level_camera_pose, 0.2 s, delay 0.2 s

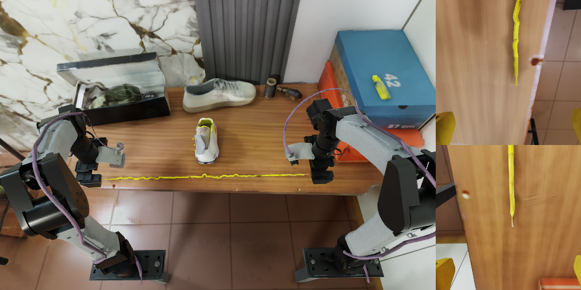R 283 767 376, 1 100 -1, 0 1 100, 93. L -397 763 372, -1 100 1, 6 1 -100, 94. Camera 844, -2 86 51, 100 3 0
R571692344501600499500501600093 L401691343499600501506501400094

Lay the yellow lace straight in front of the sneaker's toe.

R571681342501600499500501600094 L402682340500600498506498400094
